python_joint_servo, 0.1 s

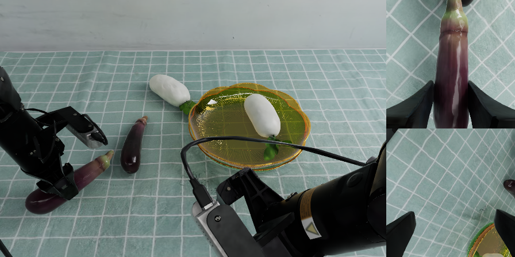R joints 58 79 -51 0 37 -72, 171 -15 144, 23 39 -89, 71 55 43, 101. L joints 5 103 -63 -17 54 60, 322 273 54, 0 -20 -98, -72 -68 14, 40. Camera 1 46 521, 70 0 -71, 0 -100 -1
right.servo_j([1.007, 1.381, -0.883, 0.003, 0.643, -1.260])
right.gripper.move(0.101)
left.servo_j([0.092, 1.804, -1.097, -0.294, 0.949, 1.055])
left.gripper.move(0.040)

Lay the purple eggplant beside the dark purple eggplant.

right.gripper.move(0.102)
left.servo_j([0.093, 1.794, -1.105, -0.285, 0.964, 1.044])
left.gripper.move(0.000)
